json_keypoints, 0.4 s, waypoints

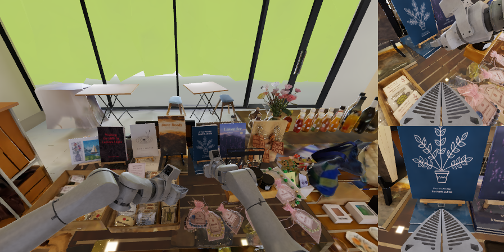R 705 -83 27, 78 13 -62, 17 -99 0, 0. L 503 40 74, 53 -47 -71, -67 -75 0, 0. Base. Camera 48 24 674, 87 0 -50, 0 -100 0
{"right": {"points": [611.2, -98.5, 101.2, 702.8, -72.8, 27.3, 706.2, -92.5, 27.4]}, "left": {"points": [439.8, 96.7, 159.2, 496.3, 33.0, 74.0, 509.6, 47.9, 74.0]}, "base": [0.0, 0.0, 0.000]}

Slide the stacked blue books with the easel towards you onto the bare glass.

{"right": {"points": [604.0, -99.2, 102.0, 695.8, -73.9, 28.3, 699.1, -93.7, 28.4]}, "left": {"points": [439.8, 96.6, 159.3, 496.3, 33.0, 74.1, 509.6, 47.9, 74.1]}}
